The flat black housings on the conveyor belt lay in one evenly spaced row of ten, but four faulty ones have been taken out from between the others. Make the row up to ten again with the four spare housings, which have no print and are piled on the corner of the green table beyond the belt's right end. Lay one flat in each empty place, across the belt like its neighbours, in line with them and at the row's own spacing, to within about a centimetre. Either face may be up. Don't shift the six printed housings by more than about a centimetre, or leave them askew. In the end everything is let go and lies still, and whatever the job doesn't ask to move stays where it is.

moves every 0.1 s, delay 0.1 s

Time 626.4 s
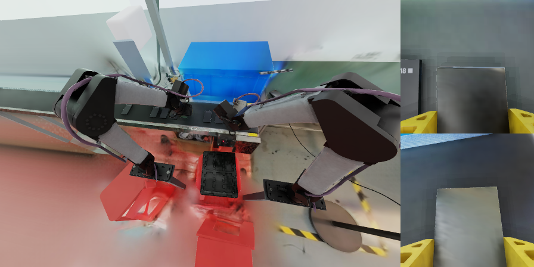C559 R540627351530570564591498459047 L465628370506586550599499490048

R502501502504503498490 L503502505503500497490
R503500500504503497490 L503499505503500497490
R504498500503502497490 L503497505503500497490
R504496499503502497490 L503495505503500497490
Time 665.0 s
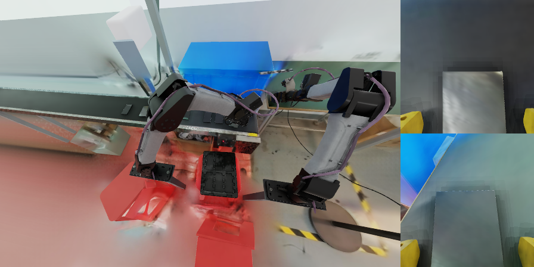C559 R616639403483567572598501522071 L541631355522584550592498462072

L499510496
L500505498
L501502499
hold
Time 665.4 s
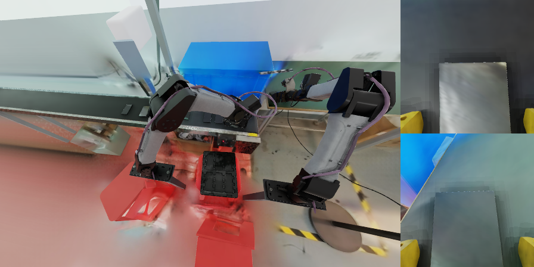C559 R616639403484567572598501522071 L540633354522585548592498461072

hold
hold
hold
hold
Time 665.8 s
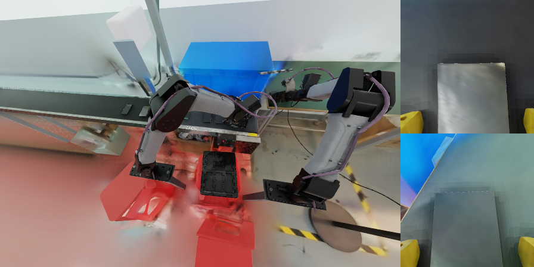C559 R616639403484567572598501521071 L541634354523584548592497461072

hold
hold
hold
R500501499499499501468 L498501499499500501467
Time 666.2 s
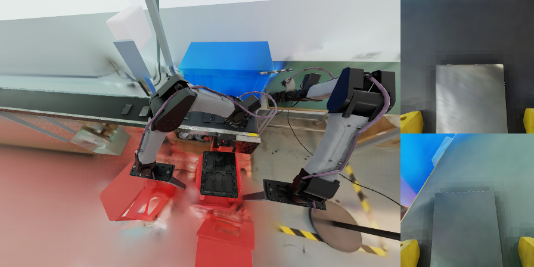C559 R616639403484567572598501521071 L541634354523584548592497461072

R500501499499499501468 L498501499499500501467
R500501499499499500482 L498501499499500502482
R500501498500499500492 L497501500500500502492
R500501498500499500492 L497501500500500502492
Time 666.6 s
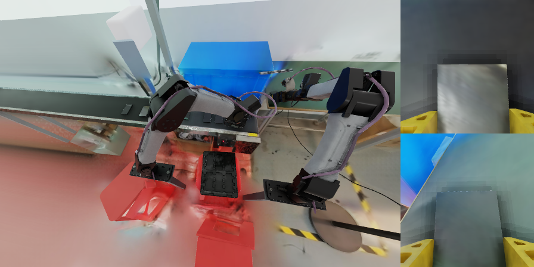C559 R616639403484568572598501522048 L541634354524584548592496461048

R500501499500499500492 L497501500500500502492
L497501500
L497500500
L498500500
L498501500
R500492500502499500490 L499491501500500500490
R501483502503499499490 L500482501501500498490
R502471497503499499490 L498469502
R503460491503499499490 L495456502
